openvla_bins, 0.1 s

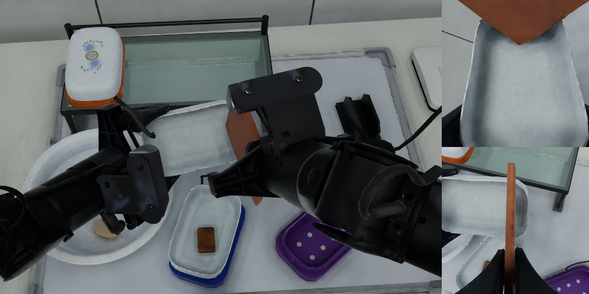R 41 7 556, -26 -12 96, 94 -26 22, 6. L -68 -5 634, 58 -40 71, 16 91 38, 77. Camera 729, -1 -52 -85

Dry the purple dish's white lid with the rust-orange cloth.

128 128 128 128 128 128 0 128 128 128 128 128 128 167
